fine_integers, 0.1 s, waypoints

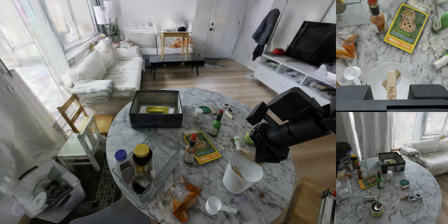R 344 33 205, 43 4 -90, 9 -100 0, 13. Camera 358 433 589, 58 -53 -62, -65 -76 3
34351,3255,20470,-30420,-1428,-6925,1281

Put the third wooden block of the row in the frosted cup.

34437,3281,18263,-30359,-1394,-6955,0
